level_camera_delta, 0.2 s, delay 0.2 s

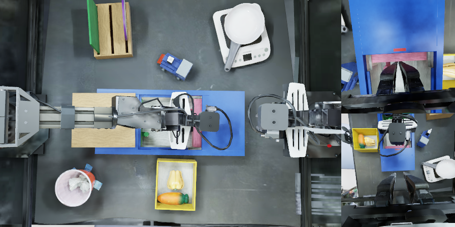R 218 630 19, -45 89 0, 2 1 100, 21. L 63 789 24, 43 90 -1, -2 1 -100, 0. Camera 848, 1 100 6, 100 -1 0

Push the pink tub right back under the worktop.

R500500500500500500499 L520493499500500498500
